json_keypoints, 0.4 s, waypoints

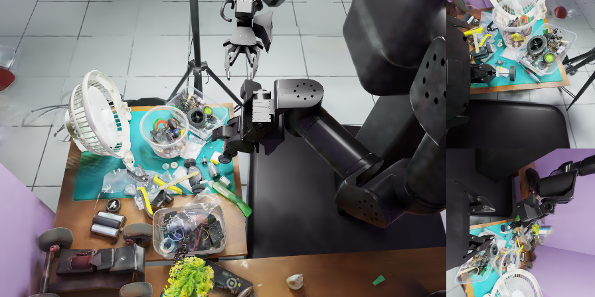R 226 -220 157, 15 87 -47, 99 -17 0, 55. L 277 -30 62, 37 -9 -93, -92 10 -38, 1. Camera 318 470 889, -3 -53 -85, -100 6 0
{"right": {"points": [208.0, -324.7, 212.8, 188.8, -213.7, 157.0, 263.1, -226.4, 157.0]}, "left": {"points": [233.0, -19.6, 173.2, 267.5, -29.1, 58.3, 286.5, -31.2, 66.0]}}

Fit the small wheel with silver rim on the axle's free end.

{"right": {"points": [207.9, -324.8, 212.7, 188.4, -213.6, 156.9, 263.5, -226.6, 156.9]}, "left": {"points": [231.8, -19.9, 160.4, 267.3, -29.4, 45.7, 285.7, -31.5, 53.3]}}
